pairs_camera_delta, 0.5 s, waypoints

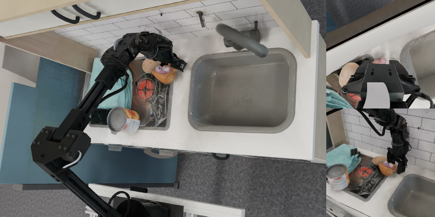R 25 -113 861, 56 16 81, 71 41 -57, 37. Camera 770, -56 -17 -81

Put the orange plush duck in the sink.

position x=+0 y=+1 z=+1 rotation rx=-0.7 ry=-0.2 rz=+0.2 grip=-25
